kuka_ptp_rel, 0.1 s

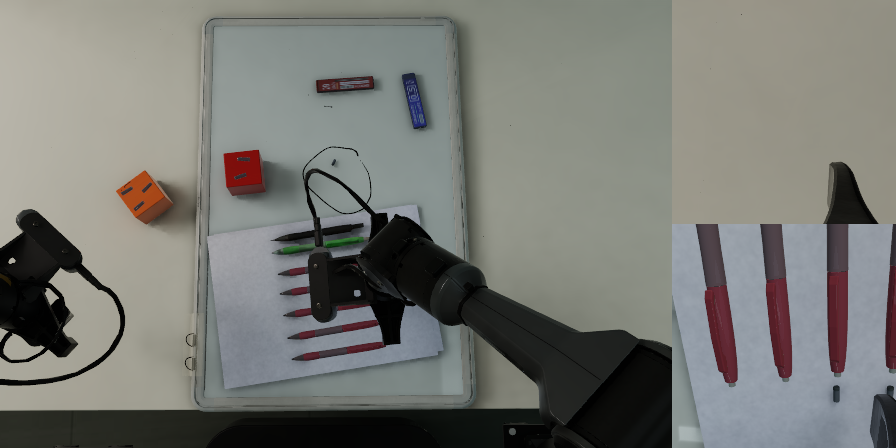R joints 43 111 -60 -2 46 -50, 237 -88 71, -2 -1 -100, 100 4 -2, 2. L joints 9 85 -40 -5 50 54, 223 324 124, -1 -1 -100, -69 -73 1, 40. Camera 164 -17 865, 19 -2 -98, -4 -100 1

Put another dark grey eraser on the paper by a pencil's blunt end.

R: PTP_REL {A1 0.52, A2 -1.12, A3 2.31, A4 0.09, A5 -1.12, A6 -0.16}
R: GRIP(0.0)
L: GRIP(39.7)
